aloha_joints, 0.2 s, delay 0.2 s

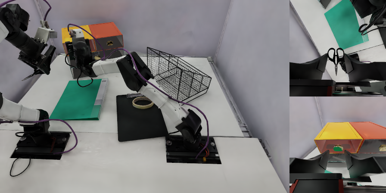R joints 59 151 128 33 36 -5, 454 254 200, 91 39 13, 39 -92 -1, 58. L joints 3 58 75 -78 7 26, 187 316 242, 50 -10 -86, -37 -92 -11, 58. Camera -437 -137 637, 76 3 -65, 4 -100 0
[0.054, 1.009, 1.314, -1.364, 0.128, 0.449, 0.65, 1.027, 2.642, 2.228, 0.568, 0.621, -0.082, 0.64]

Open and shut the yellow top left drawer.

[0.054, 1.009, 1.314, -1.364, 0.128, 0.449, 0.19, 1.019, 2.684, 2.314, 0.524, 0.605, -0.092, 0.64]
